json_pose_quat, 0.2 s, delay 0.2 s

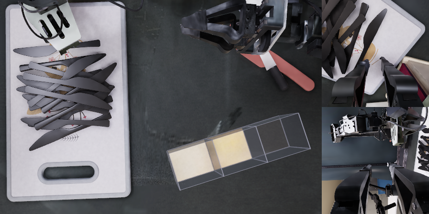R 30 -50 221, 12 99 0, 0 0 -100, 27. L 72 176 53, -1 3 -100, 84 54 1, 20. Camera -116 -2 709, 7 -2 -100, 0 -100 2
{"right": {"position": [0.030, -0.050, 0.221], "rotation": [0.705, -0.706, 0.042, -0.042], "gripper": 0.027}, "left": {"position": [0.072, 0.176, 0.053], "rotation": [0.009, -0.480, -0.877, -0.011], "gripper": 0.020}}

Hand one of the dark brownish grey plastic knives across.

{"right": {"gripper": 0.026}, "left": {"position": [0.071, 0.162, 0.061], "rotation": [-0.001, -0.329, -0.944, 0.000]}}
